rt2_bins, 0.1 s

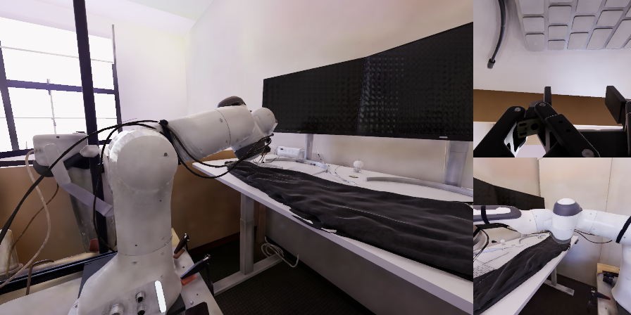R 644 584 50, -13 73 -67, -98 -19 -2, 59. Camera -40 -444 242, 53 83 -17, 84 -54 0

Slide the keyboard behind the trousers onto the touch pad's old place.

0 128 128 123 128 128 128 83
